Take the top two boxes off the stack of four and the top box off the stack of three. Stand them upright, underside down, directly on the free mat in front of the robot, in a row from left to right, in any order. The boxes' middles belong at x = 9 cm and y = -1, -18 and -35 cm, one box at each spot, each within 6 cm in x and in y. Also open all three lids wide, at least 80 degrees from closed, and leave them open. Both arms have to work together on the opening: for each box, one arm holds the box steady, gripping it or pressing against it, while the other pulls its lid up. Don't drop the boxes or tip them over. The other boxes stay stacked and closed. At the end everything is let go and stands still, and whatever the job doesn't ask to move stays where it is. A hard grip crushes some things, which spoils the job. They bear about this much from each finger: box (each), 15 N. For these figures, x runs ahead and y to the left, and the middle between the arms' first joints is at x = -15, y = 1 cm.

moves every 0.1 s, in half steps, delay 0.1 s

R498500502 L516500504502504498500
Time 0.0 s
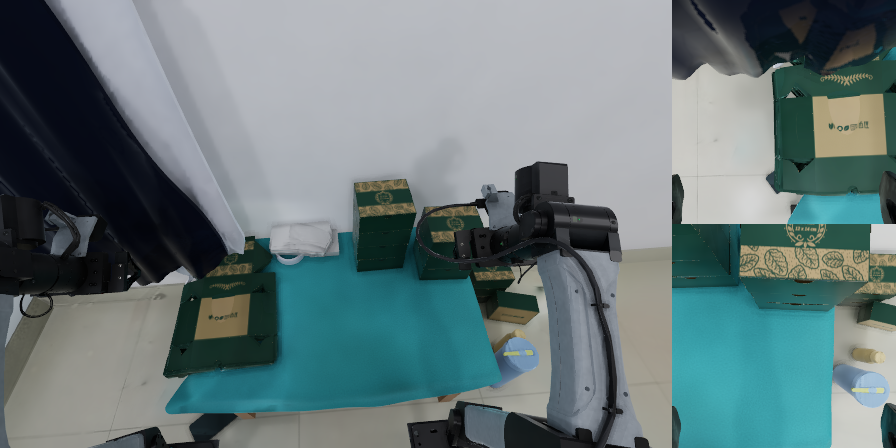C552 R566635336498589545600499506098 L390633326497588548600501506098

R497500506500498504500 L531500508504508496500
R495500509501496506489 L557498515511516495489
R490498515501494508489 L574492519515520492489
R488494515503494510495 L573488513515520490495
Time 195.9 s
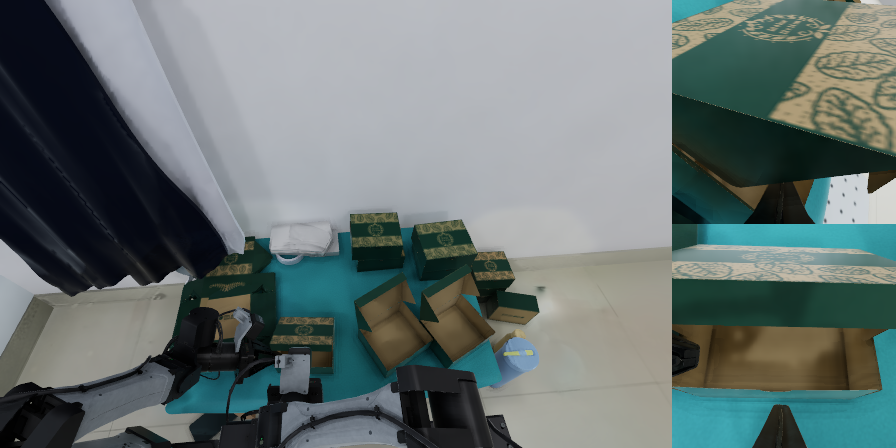C552 R477688296502568573600497499000 L463692305589543512537443427000

L496518481492500503500
L496518481492500503500
L498518486492500503500
L498518486492500503500
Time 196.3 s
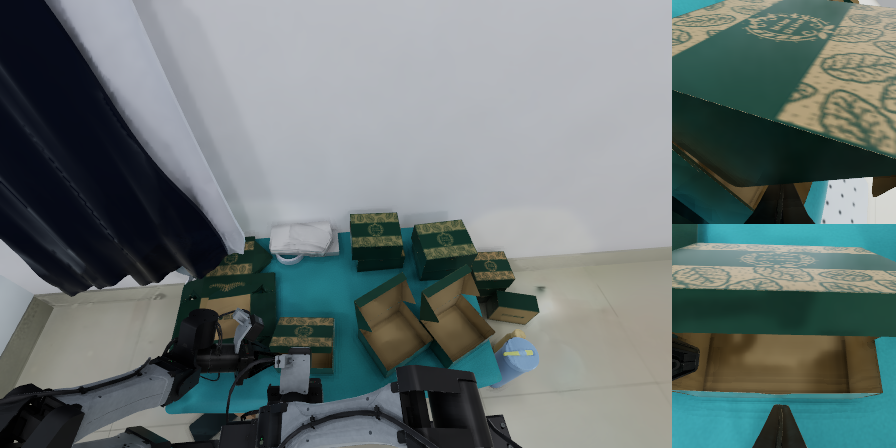C552 R477688296502568573600497499000 L463692304590543512537443427000

L498518486492500503500
L498518486491502505500
L496518485491502505500
L497516488494502503500
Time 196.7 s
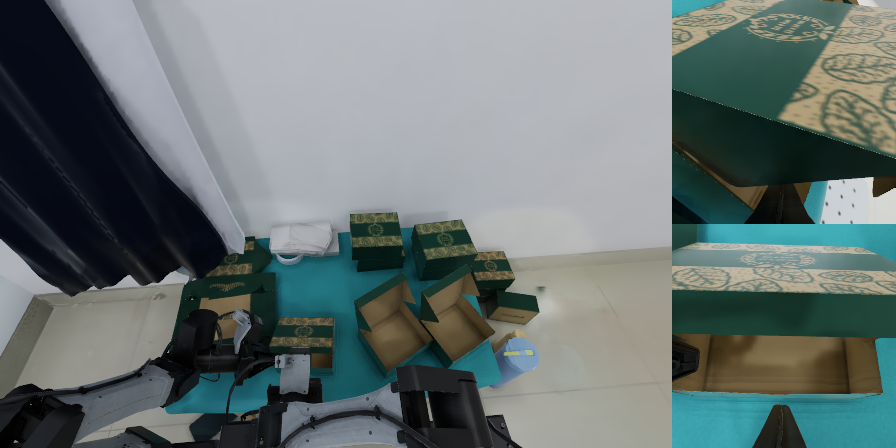C552 R477688296502568573600497499000 L463692304590542512537442427000

L497516488494502503500
L497516488494502503500
L497516488494502503500
L497516488494502503500
L497516490494500503500
L497516490496500504500
L497516490493500505500
L495518487493500505500
L497516490496500504500
R499500506 L497516490496500504500
R499502512500502500500 L495518489493500505500
R497504524 L495520487493500505500
R498506534500504498500 L495518489496500504500
R502496538498504496500 L495520489493500505500
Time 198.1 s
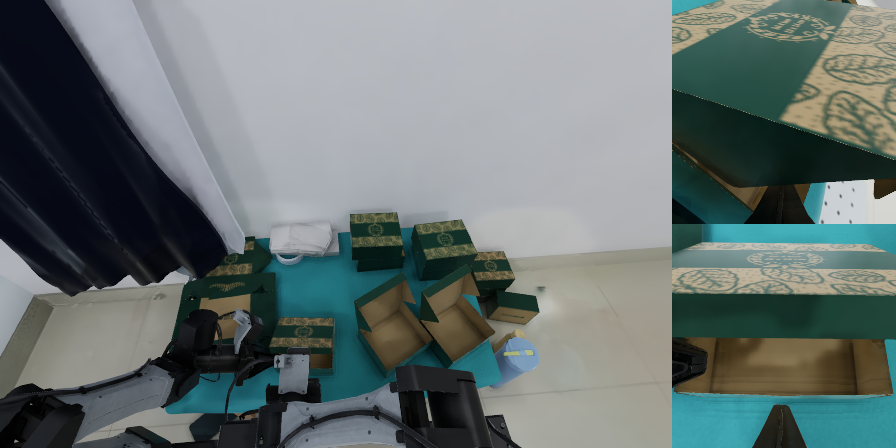C552 R475688297501568573600500498000 L463692304590542512537442427000

R504486537499504494500 L493522489493500505500
R500472532 L495520491493500505500
R494458532 L495520491493500505500
R494448536 L495520491495500505500
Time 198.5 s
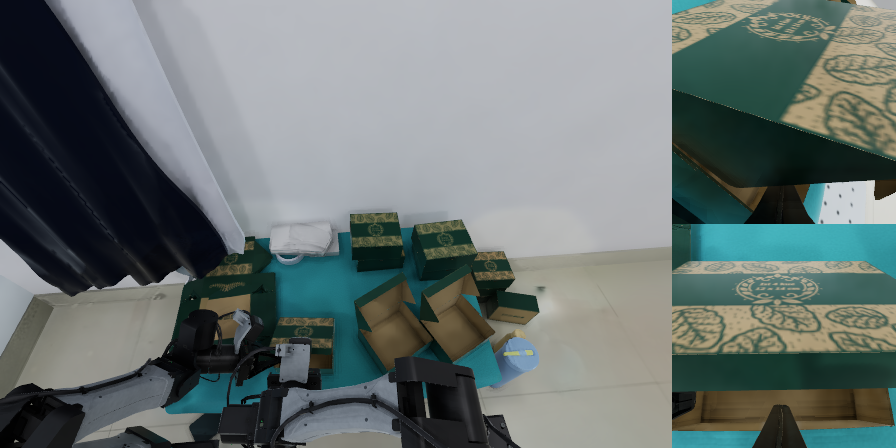C552 R476687302505568573600497496000 L464692304590542511536442427000

R493438539 L495520491495500505500
R495432546498498504500 L495520491495500505500
R494426550493498505500 L495520491495500505500
R496424554485498508500 L495520491495500505500
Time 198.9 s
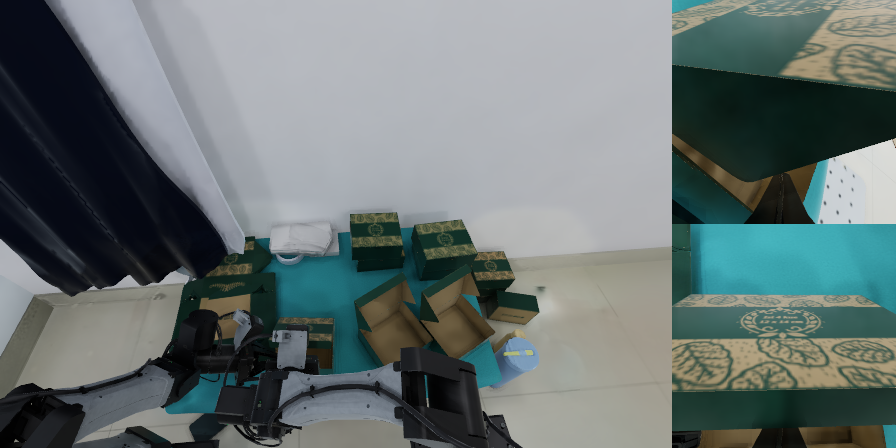C552 R476682308507569572600495495000 L464692304590542511536442427000

R496428554477496509500 L495520491495500505500
R498438552469494508500 L495520491495500505500
R496446548465494506500 L495520491495500505500
R494456532471492507500 L495520491495500505500
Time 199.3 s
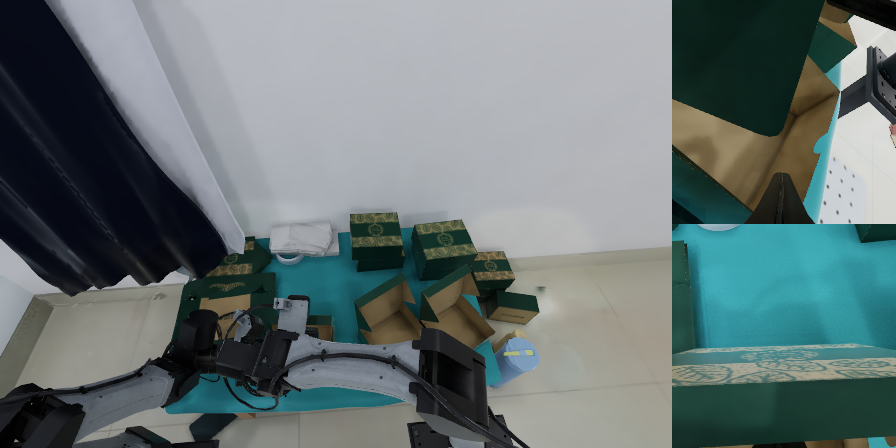C552 R477676318508577564600495493000 L464692304590542511536442427000

R491466525475492509500 L495520491495500505500
R494478519475492507500 L495520491495500505500
R493478523477494505500 L495520491495500505500
R493482521479494506500 L495520491495500505500
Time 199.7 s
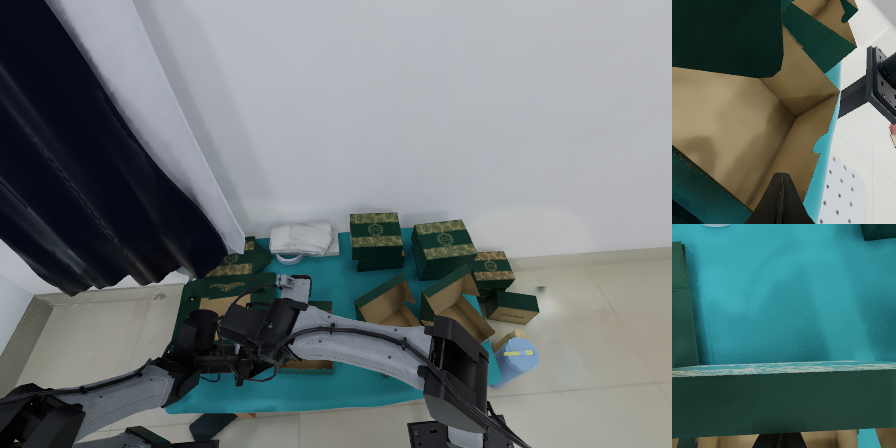C552 R477672322506583556600496494000 L464692304590542511536442427000

R492490517483494504500 L495520491495500505500
R494492515483494504500 L495520491495500505500
R494490515486496502500 L493520491495500505500
R496488518485496504500 L493520491495500505500
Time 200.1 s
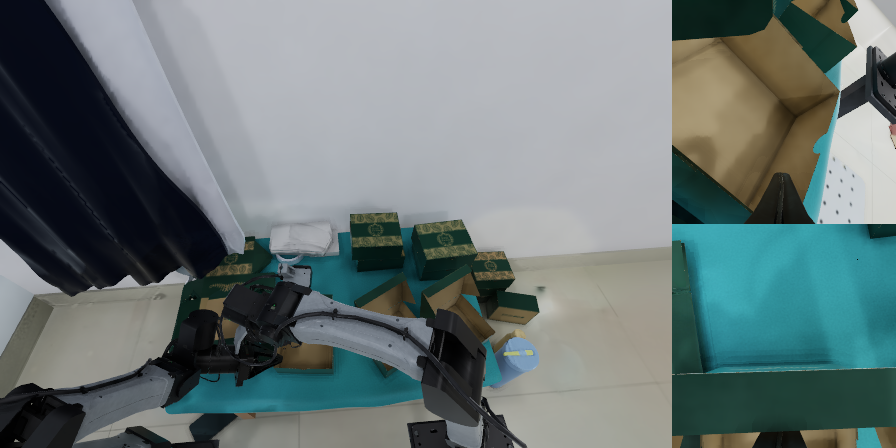C552 R477672325506586551600496495000 L464692304590542511536442427000

R494490515487496505500 L495520491495500505500
R495490509489496505500 L495520491495500505500
R493490505492496503500 L493520493495500505500
R494490503494496503500 L493520493495500505500
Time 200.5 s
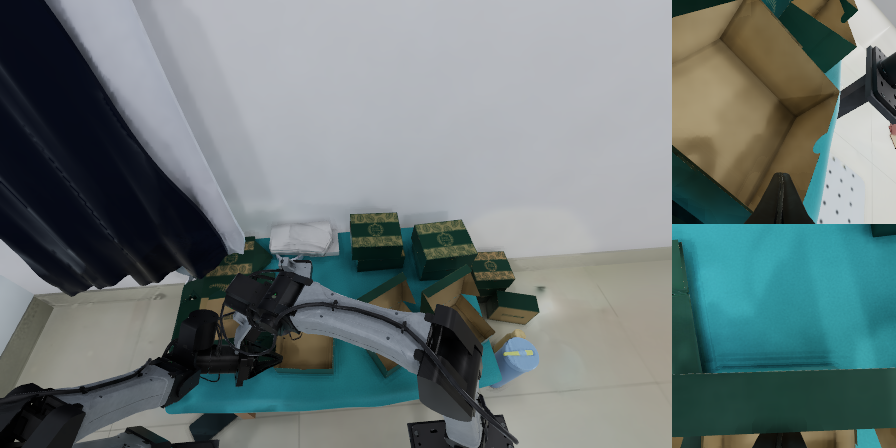C552 R477672326506588548600496496000 L464692303590542511536442427000

R496488504495498505500 L495520493495500505500
R496488504495498505500 L493520493495498505500
R496488504495498505500 L493520493495498505500
R496488504 L493520493495498505500
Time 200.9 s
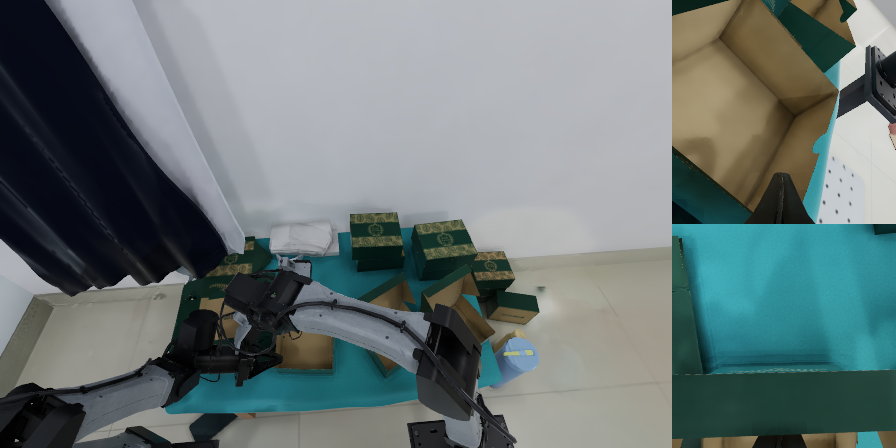C552 R476672326505588547600497496000 L464692303590542511536442427000

R498492502 L493520493495498505500
R500496500 L493520493495498505500
R500496500 L493520493495498505500
R502496500 L493520493493498505500
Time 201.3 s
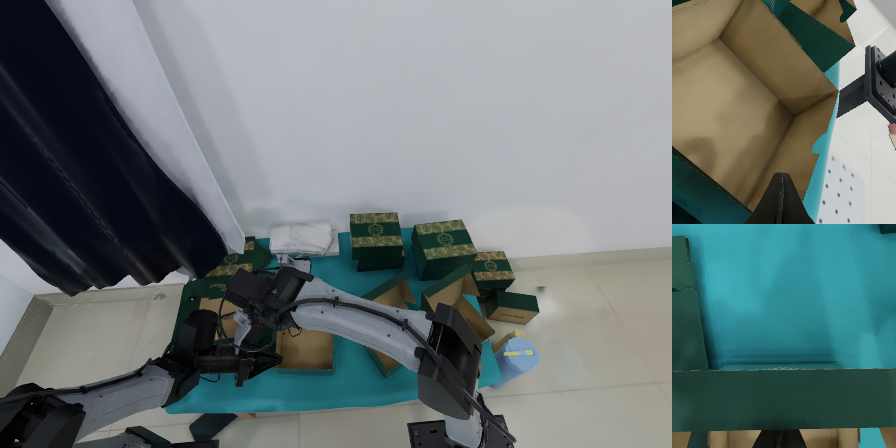C552 R476671326503589545600498497000 L464692303590542511536442427000

R502496502 L493522493493498505500
R502496502 L493520493495498505500
R502496500 L493522493495498505500
L493522493493498507500
L493522493493498507500
L493520495495498505500
L493520495495498505500
R499498490 L493520495495498505500
R500500480 L493520493495498505500
R501502460 L493520493495498505500
R501504440 L493520493495498505500
R503504424 L493520495495498507500
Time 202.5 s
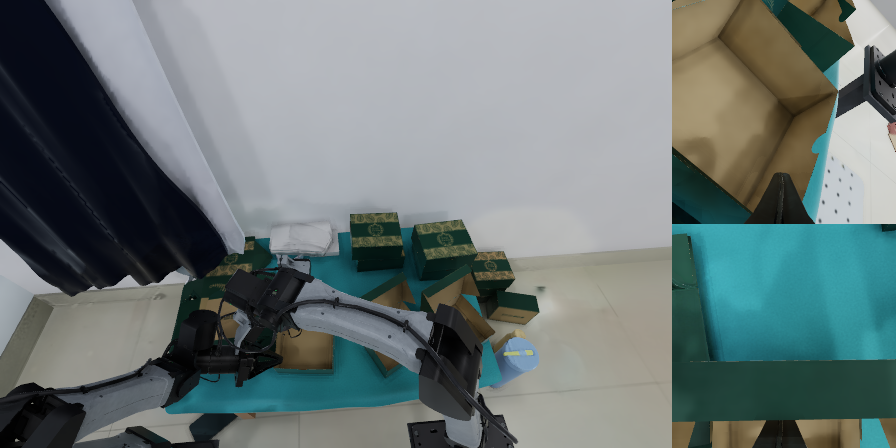C552 R475671323502589545600499498000 L464692303590542511535442427000

R507504422 L493518493495498507500
R510490435502506498500 L495508495495498505500
R511478443504506498500 L495500495495498505500
R505462458506504501500 L494486499497498506500
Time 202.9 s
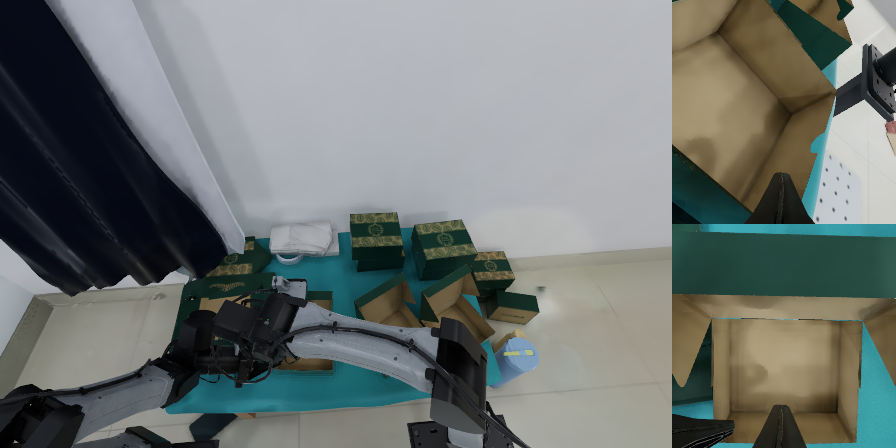C552 R476670311504590543600496499000 L464692302590542508535440428000

R498444468507502505500 L495472507501496506500
R492430479511500507500 L498454518508496503500
R492428483513498508500 L501438528514496500500
R504430486513492508514 L498422536520496498514
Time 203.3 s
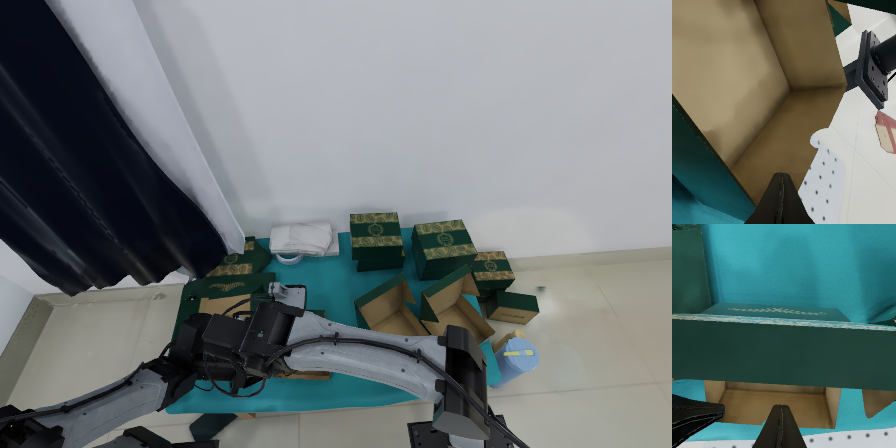C552 R476662306504589545600495500000 L462692297588548505539435435000

R518432488515490506509 L492412537526498499506
R543436491516484504524 L479414538532502504500
R559438495518476504518 L469416541537502508500
R557458497514478500509 L475426541540502505506
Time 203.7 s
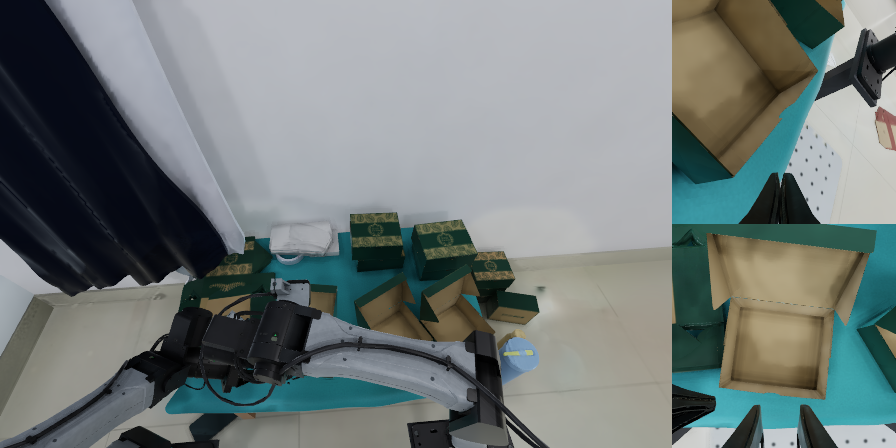C552 R481651305497587549600500506028 L458685297585553504543437436003

R563476499513480495521 L471426543545504507522
R568492504511482491521 L461428538541504513520
R570496504511484489510 L463428540543506513508
R575492509511488493521 L461424542547508514530
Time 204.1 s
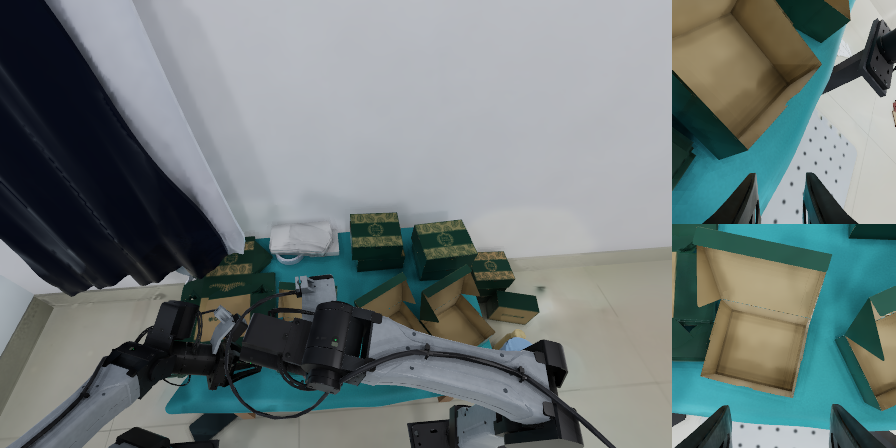C552 R492645303490585552599501516049 L452680298580559507547445431024

R581496512509490493521 L455424539546508518530
R587502512507492493509 L451424539546506520513
R583504512507492493520 L451424541548508520530
R573506509505492493520 L453430537544508519530
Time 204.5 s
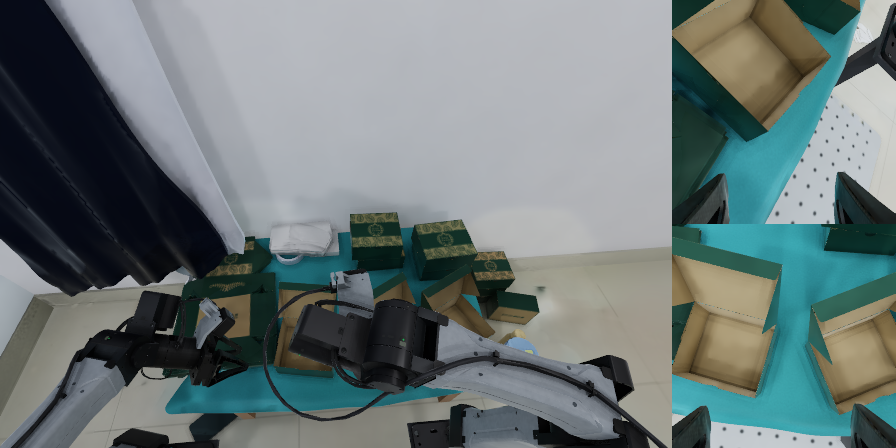C552 R506642305488583555598502519079 L445673300574566511550456425070

R560510507503490492510 L458436535542508517514
R546514503501492490500 L464442532539506515500
R536518500499492490500 L470448529533504512500
R528518499499492492510 L475450525531504510515
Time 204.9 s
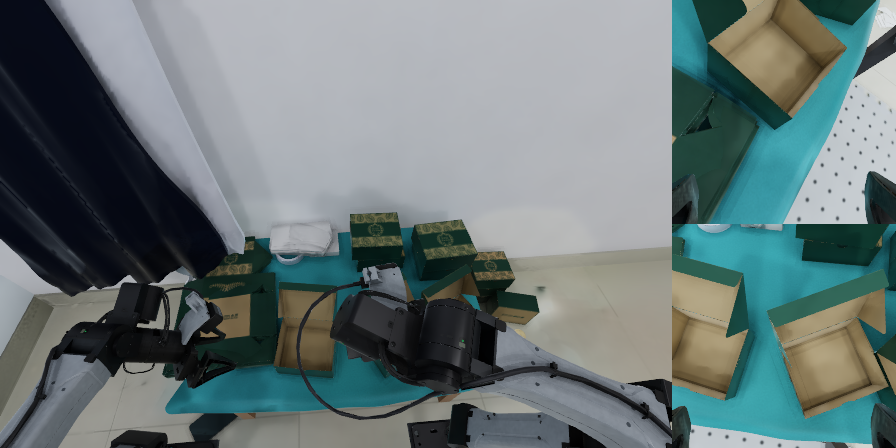C552 R515640306487581557598501521088 L439669302569571516551468420084

R524520499497494492510 L479452524527504509515
R520518498497494494505 L481454524525502507507
R516520498497496494500 L483454524526502505500
R516522498497496494500 L483458522524500505500
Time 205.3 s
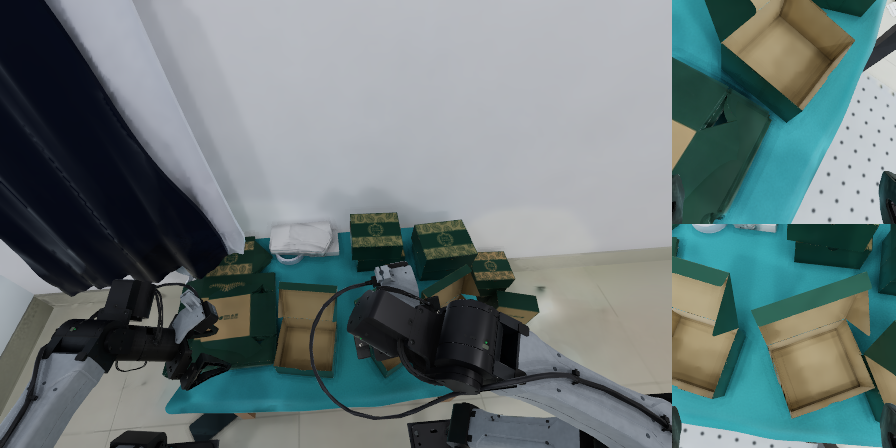C552 R519640306486581557597501522098 L437667302566573518551473418098

R516520498497496494500 L484456520522502505500
R514520500497496494500 L486456520522500505500
R508520499497496494500 L489458521522500503500
R502522498497496492500 L492462519520500502500
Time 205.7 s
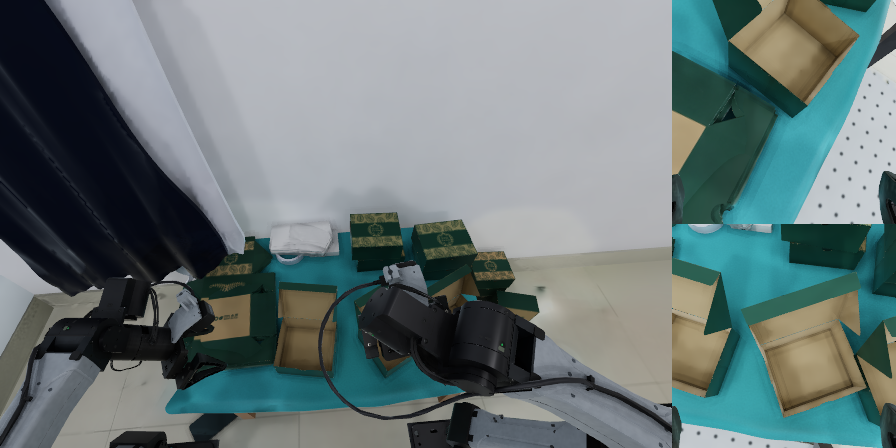C552 R522639307485580558597501523098 L435666303564574519551476418098

R498524498495496493500 L494464519518500500500
R498524498495498493500 L494462519518500500500
R498524498495498493500 L494462517518500500500
R498522498497498494500 L496470514514500500500
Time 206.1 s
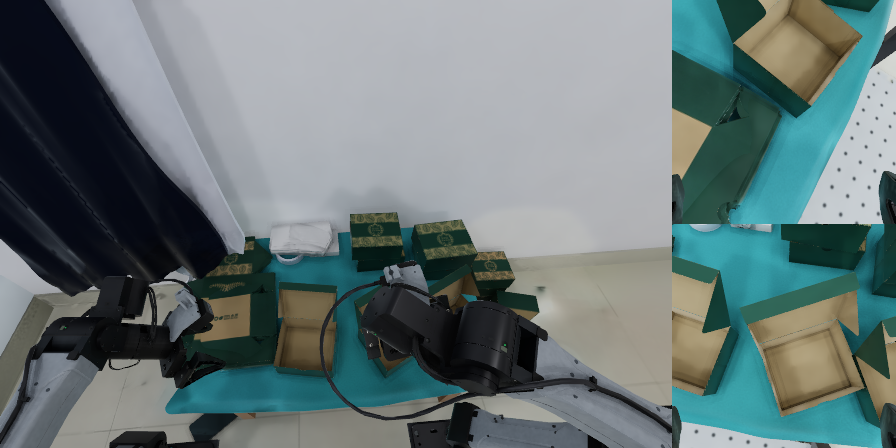C552 R522640306486581557597500524098 L435664304564574521552479417098

R498516500 L499484506508500499500
R496510500 L500492504
R496506500 L500496502
R498504500 L500496502
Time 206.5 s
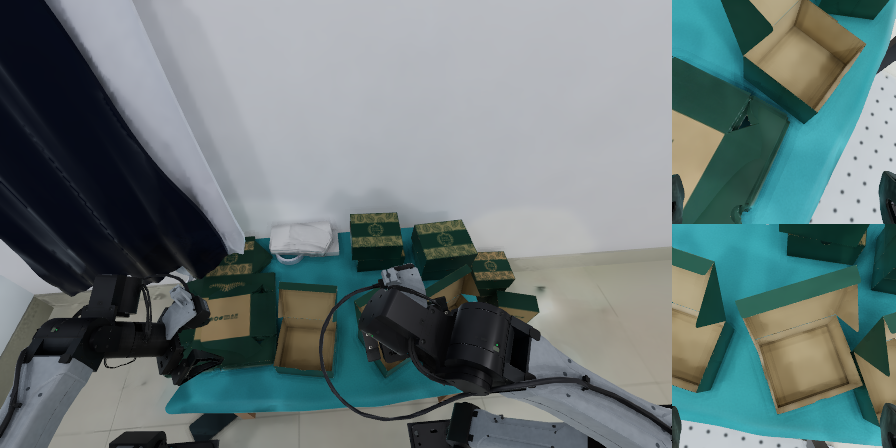C552 R522642306487582556597498524098 L434662305564573524552483416098

hold
hold
hold
hold
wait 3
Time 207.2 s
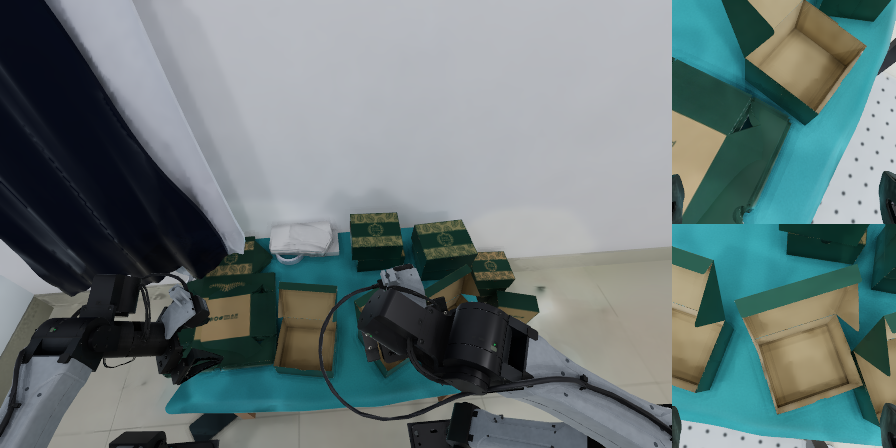C552 R522642306487582556597498524098 L434662305564573524552483416098

hold
hold
hold
hold
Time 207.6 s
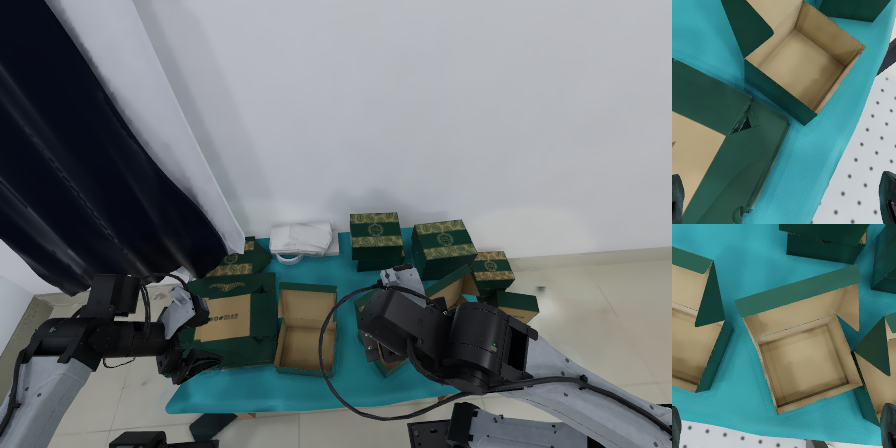C552 R522642306487582556597498524098 L434662305564573524552483416098

hold
hold
hold
hold
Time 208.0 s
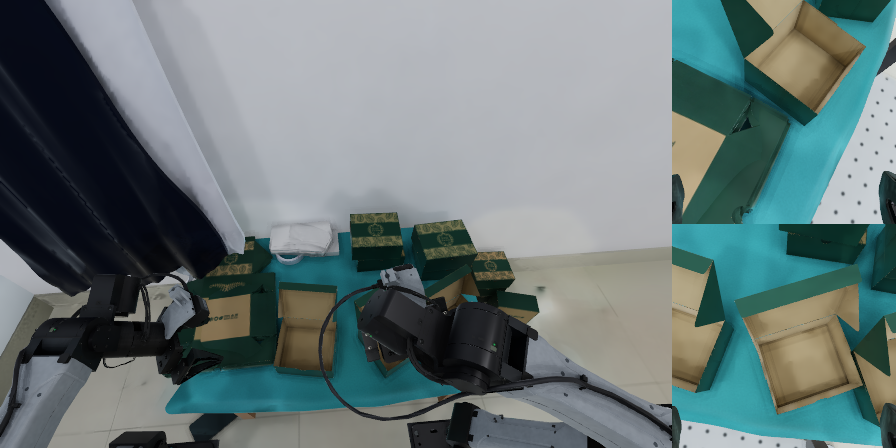C552 R522642306487582556597498524098 L434662305564573524552482416098

done
